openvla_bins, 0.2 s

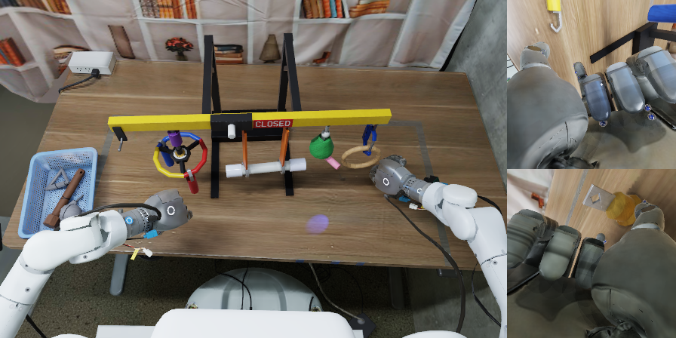R 412 4 1115, 41 -40 82, 88 41 -24, 55, tips -62 -128 238, -59 -193 236, -27 -142 137, -6 -144 132, 16 -145 128. L -214 131 961, -28 13 95, 76 -58 30, 41, tips -51 144 228, -50 194 228, -21 153 128, -1 156 123, 20 157 118. Camera 1015, 0 -50 -87

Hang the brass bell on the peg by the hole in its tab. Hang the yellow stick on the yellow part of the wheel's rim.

128 128 128 128 128 128 154 128 128 128 128 128 128 128 128 128 128 128 128 128 128 128 120 131 136 116 118 107 119 128 128 128 128 128 128 128 128 128 128 128 128 128 128 128
